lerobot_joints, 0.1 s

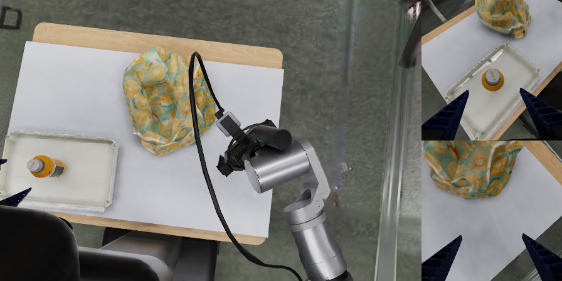R joints -3 -50 10 -120 -54 75 -111, 309 -253 134, 27 31 -91, 76 -65 0, 103. L joints 68 77 6 -141 43 6 96, 160 266 190, 51 -43 -74, -64 -77 0, 92. Camera 183 -201 1033, 14 2 -99, 12 -99 0
{"right_j1.pos": -3.4, "right_j2.pos": -50.2, "right_j3.pos": 10.2, "right_j4.pos": -119.6, "right_j5.pos": -54.2, "right_j6.pos": 75.3, "right_j7.pos": -111.3, "right_grip.pos": 100, "left_j1.pos": 67.8, "left_j2.pos": 77.1, "left_j3.pos": 6.2, "left_j4.pos": -141.1, "left_j5.pos": 43.0, "left_j6.pos": 6.2, "left_j7.pos": 96.3, "left_grip.pos": 89}

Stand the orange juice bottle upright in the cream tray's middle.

{"done": true}
